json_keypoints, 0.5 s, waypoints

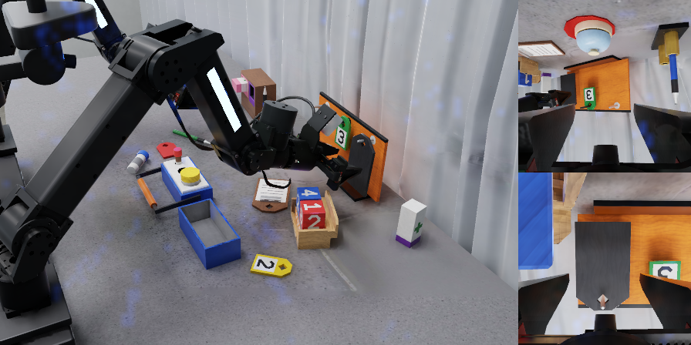R 595 -151 97, 94 -8 -32, 8 100 0, 82. L 462 162 132, 68 -61 -41, 67 74 2, 60. Camera 23 -833 611, 41 74 -53, 87 -49 0
{"right": {"points": [481.9, -141.9, 135.9, 590.7, -202.2, 97.0, 599.3, -100.8, 96.9]}, "left": {"points": [380.2, 235.2, 181.3, 488.7, 191.8, 132.7, 434.6, 132.5, 131.2]}}

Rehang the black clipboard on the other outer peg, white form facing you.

{"right": {"points": [481.9, -142.5, 135.7, 590.7, -203.4, 96.8, 599.3, -100.6, 96.7]}, "left": {"points": [315.4, 105.7, 205.9, 394.4, 14.6, 167.0, 317.8, -12.4, 160.0]}}
